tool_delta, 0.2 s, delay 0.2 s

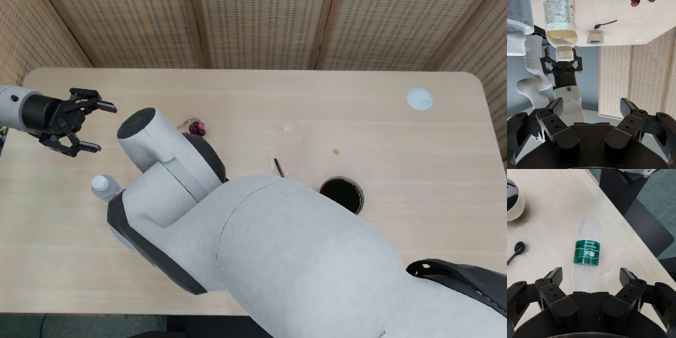R -72 758 156, 32 91 -28, -58 -5 -81, 85. L -307 646 333, 97 4 -22, 22 0 97, 85. Camera 894, 0 94 35, 100 0 0

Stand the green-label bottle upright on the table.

R508488551500510510499 L500500500500500500501
